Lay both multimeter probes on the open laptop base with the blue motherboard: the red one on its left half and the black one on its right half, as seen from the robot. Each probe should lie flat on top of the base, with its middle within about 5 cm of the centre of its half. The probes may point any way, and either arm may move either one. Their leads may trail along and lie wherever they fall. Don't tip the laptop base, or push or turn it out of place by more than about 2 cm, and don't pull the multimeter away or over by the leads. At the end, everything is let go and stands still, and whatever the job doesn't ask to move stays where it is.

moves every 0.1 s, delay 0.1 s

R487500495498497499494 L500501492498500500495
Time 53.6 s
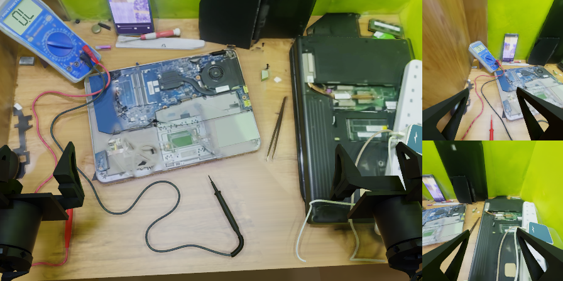C572 R565623285495534594600503504089e566613125 L445623284498534594600498503090e456614124

R476499491497495499494 L498504484496499500494
R468500487496493498487 L498505478495498501487
R470501486496493497491 L498510475494498501491
R470502487496493498495 L498510476494498500500e494489479
R470503487495493498491 L497511477494498501491e492489481
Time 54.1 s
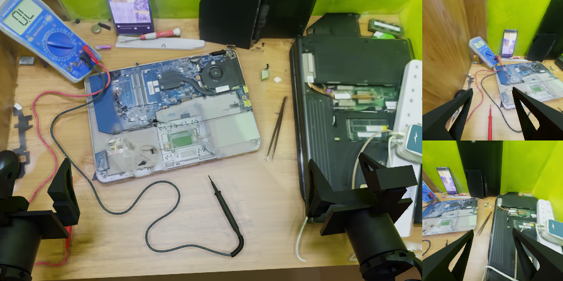C572 R551624280485539591599502515074e567611122 L446623277497538592600497504074e457612119

R469505487495492497491e512497496 L498513478494499501491
R470505487496492497495e513498497 L496514479494499501495
R472508487496493497490 L497517480494499501491
R472511488496493498490 L497518482495499501491
R470512488496493498495 L497520482494498501500
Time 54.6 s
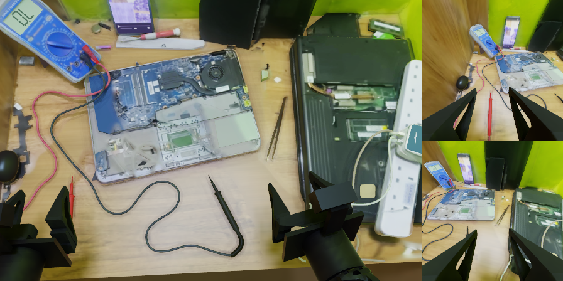C572 R534628272474546585596501528057e571610120 L447628268497546589600497505058e456608111

R473516489495493497495 L497522484494498501496
R477519490495493497495 L497522487494498501500e496495492
R481518493496494498500 L497521489495499501500e494496494
R487512496498496498500 L498517491496499501500
R491511498499497498500 L497515492496499501500
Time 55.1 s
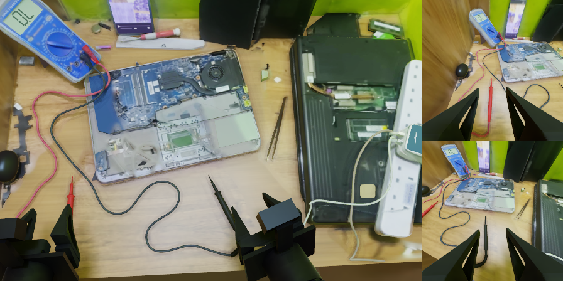C572 R520636265465553577592502540049e573610120 L447636263495552585600498508051e456605108

R494511499499497498500 L497514494497499501500
R497510500498497498500 L497512495497499501500
R498507501499498498500 L497511495497499501500
R498505502 L496509495e494499498
R498505501500499499500 L497509495e493499498
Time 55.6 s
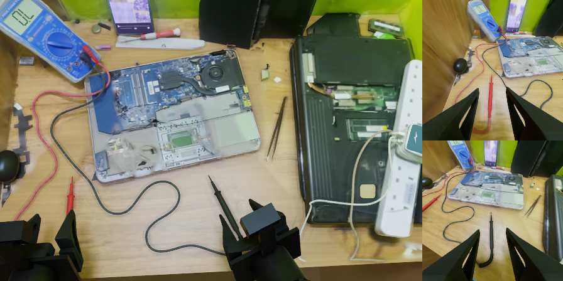C572 R516641263462556574590502544049e575610121 L447640261494554584600498508051e456605107

R499505501500498499500 L497510495497500501500
R499504502500498498500 L496509496
R499504502 L496508497
R500501503 L497506497
R502499503 L497505497
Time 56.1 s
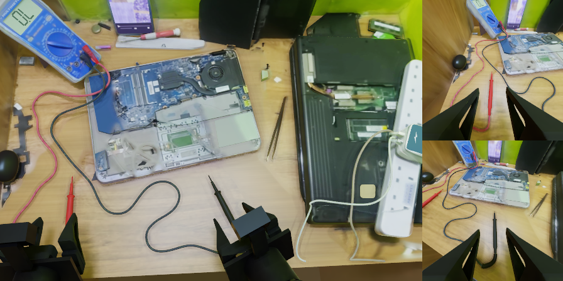C572 R514644262461557572588502547049e575610122 L447642260494556583600498508051e455605107

R503498503 L497504498
R503498503 L497503498
R502498503 L497503498
R501499502 L497504498
L497503498
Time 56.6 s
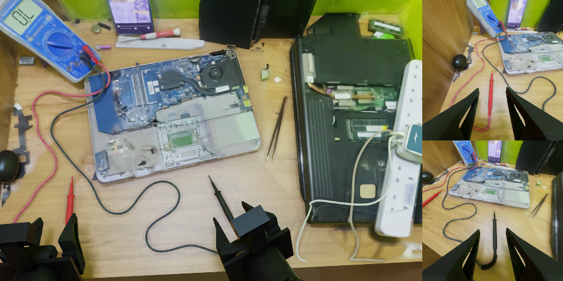C572 R514644263461556573588501547049e575611122 L447642260494556582600498508051e455605107

L498502498
hold
hold
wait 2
R500506503499500500492 L499507505500498500492
R499512506499500500492 L497513509500497500492
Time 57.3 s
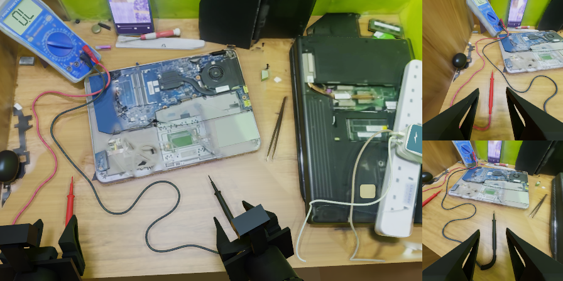C572 R515644263461557573588501547048e575611123 L446644260493557582600499509049e455605107

R498520508499500501491 L497522512500496499491
R497523508500500501495 L498523514500496499500
R498521505 L499523509500497500500
R498518503 L500520506
R498512502 L500513503e494502504
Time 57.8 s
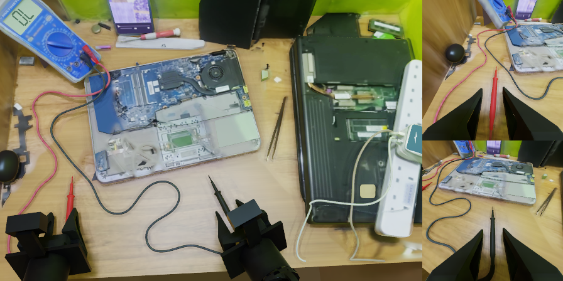C572 R514654266461558572588500547037e575612126 L445654264489557581599499514038e458608112

R498509501 L501509501e492501502
R498503501500500501463 L501503501500500499463
R499501500500500501463 L501502501500500499463
R499499501500500501478 L502501501500500499478
R499499501500500501491 L503501501500500500492
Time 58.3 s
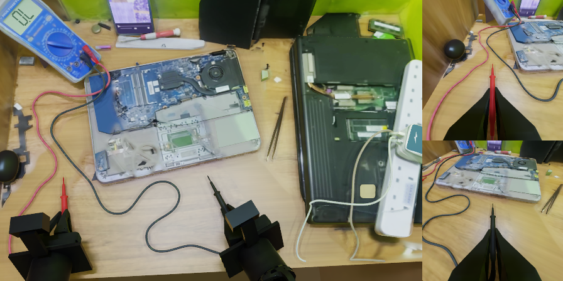C572 R514657266461558572588501548009e575613126 L444657264487557581599500516010e456608112

R499500500500500501491 L503501501500501500492
R499500501500500500491 L503501501500501499492
R499493500 L502494500
R499485500 L501487500
R499475502 L500475502
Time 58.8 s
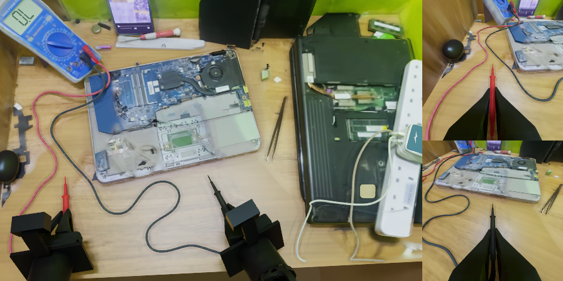C572 R514656266461558571588501547009e575613127 L444656264488558581599499515010e456608112

R498466504 L498464505
R498476503 L499474504
R499490502 L498488502
R498498500 L498498500
L498499500
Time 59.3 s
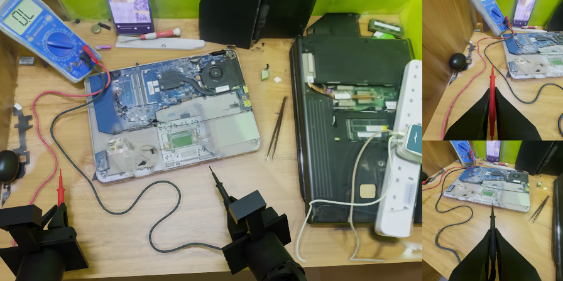C572 R514646268461557572588501547009e575613127 L445647265490557581599498514010e456608113

L498499500
L498499500
L498499500
L498499500
hold
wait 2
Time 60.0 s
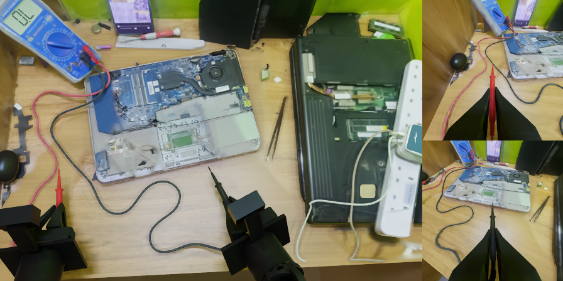C572 R514646268461557572588501547009e574613128 L445647265489557581599498514010e456609113

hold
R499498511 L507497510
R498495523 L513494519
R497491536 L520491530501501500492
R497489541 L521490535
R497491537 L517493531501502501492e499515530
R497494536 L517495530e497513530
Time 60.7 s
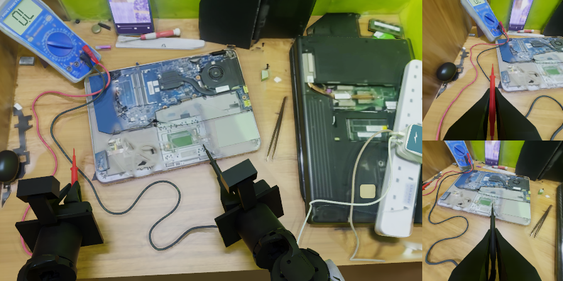C572 R511644279461558571588501548009e571618138 L452645276490557581599498514005e459613122

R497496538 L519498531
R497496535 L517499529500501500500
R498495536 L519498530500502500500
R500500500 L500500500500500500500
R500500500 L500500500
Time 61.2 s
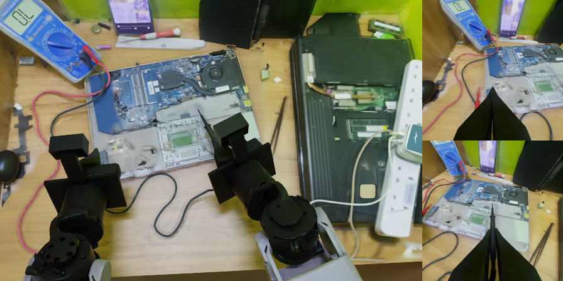C572 R509644294461558572588501548009e567622152 L459643289492557582599498511000e460618135

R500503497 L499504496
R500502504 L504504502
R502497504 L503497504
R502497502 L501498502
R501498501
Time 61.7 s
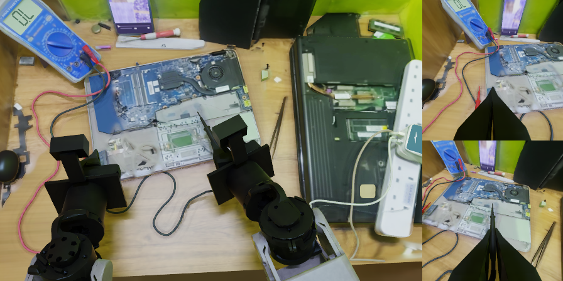C572 R509645293461558571588501548009e567622152 L459645288490558581599499513000e460618135

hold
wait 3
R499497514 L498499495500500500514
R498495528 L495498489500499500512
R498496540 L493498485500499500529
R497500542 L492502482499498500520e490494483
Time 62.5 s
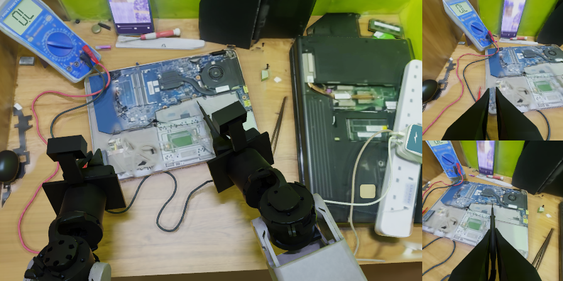C572 R509643299461558572588501548009e566623158 L458643286490557582599499513016e460618133

R496504536 L493503483500498500511e489494485
R497503526 L494501488
R498508518 L494502487499499500520
R498513513 L494502487499498500520
R498516509 L494502487500498500511
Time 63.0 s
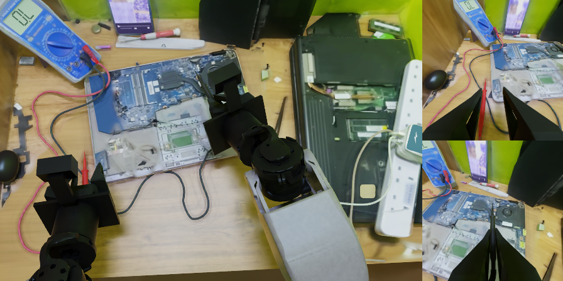C572 R508645313461557572588500547009e563624171 L456643280488557581599499515044e458616127

R498512507 L496503488e491495489
R499507506501500500491 L497503491e490497493
R499505503 L496502493
R499505501 L496503493
R499505500 L497504492499499500500
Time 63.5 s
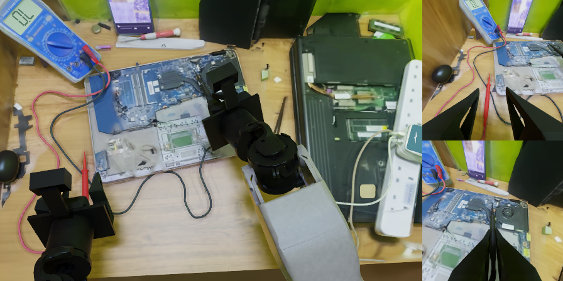C572 R507650316461557572588500547009e562624174 L454644276487556581599499517050e456614123

R499505500 L496505491
R499504500 L496504491500498500500
R499503499 L497503493
R499502500 L498502496
R499502500 L500501498e495499499
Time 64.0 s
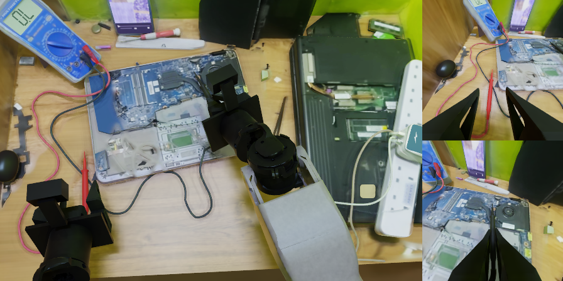C572 R507651316461557572588500548009e562624174 L453645273486557581598499518050e456613120

R499502499 Le495500500
hold
hold
hold
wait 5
R500501500 L499506498500499500485
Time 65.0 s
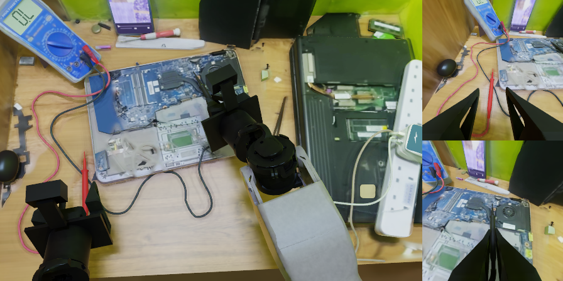C572 R507651316461557572588500548009e562624174 L453645273485557581598499519050e455613120

R500502501 L497512497500498500485
R500503500 L497520495499497500482
R500503500 L497527494498496500490
L498525495498497499492
L499521497
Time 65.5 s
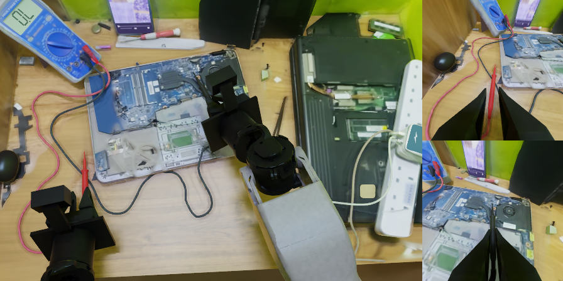C572 R507652316461557572588500548009e562624174 L452652272482557580597498522023e456612120

L499515498
L499511499
R500500500500500500519 L500506500500499500480
R500500500500500500519 L500503500500499500480
R500501500500500500516 L501502499500500500492e496500501
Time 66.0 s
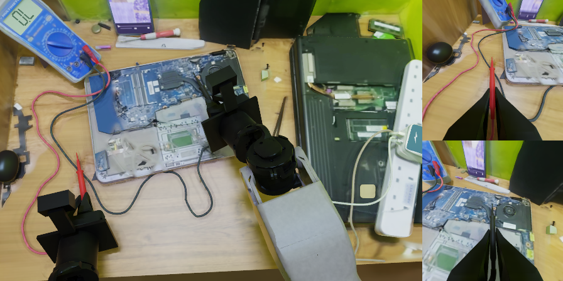C572 R507652316461557572588500548018e562624174 L451657271481557580597498524010e457612120

L501502499499500500492e495500501
L500502499499500501492
hold
hold
R500490500500500500513 L500494500
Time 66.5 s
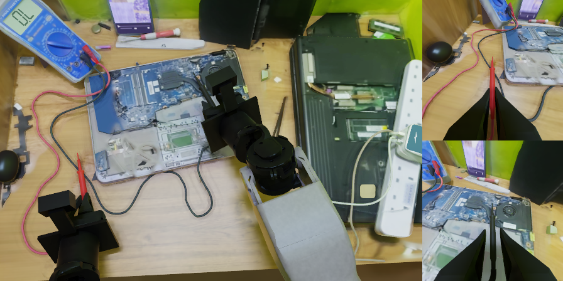C572 R507652316461557572588500548027e562624173 L451657271481557580597498524010e457612120

R500481500500500500513 L500487500
R503466494500500500514 L499475502
R506453488500500500508 L499464505
R505466491 L500474505
R504490495 L500489502
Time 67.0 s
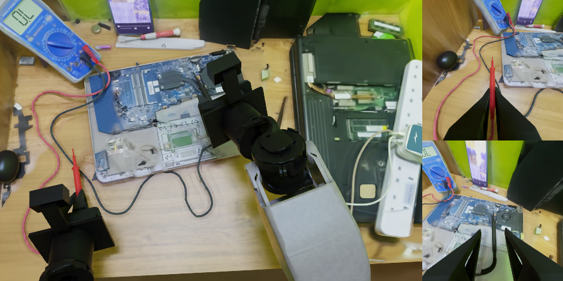C572 R507638314461556573588500547045e562624173 L451649271481558579597499524010e457612120

R503505498
R503505498
R503503499
R502502499
hold
